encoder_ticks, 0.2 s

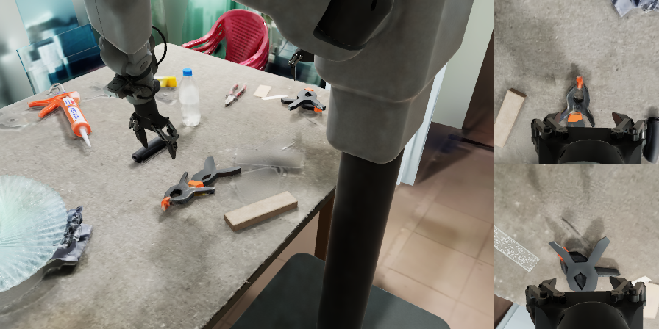R joints 60 22 -127 100 -1 -6 -54, 397 -461 117, 4 -17 -99, 90 43 -3, 89. L joints 120 56 -51 -100 116 -15 -31, 440 205 163, 1 -18 -98, 100 5 0, 89. Camera -266 825 772, 48 -66 -58, -81 -58 0
2728,2302,602,3182,2031,1983,1430,89,3419,2685,1466,913,3372,1876,1694,89

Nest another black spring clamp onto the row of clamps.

2680,2329,610,3160,2040,1972,1458,89,3419,2685,1466,913,3372,1876,1694,89
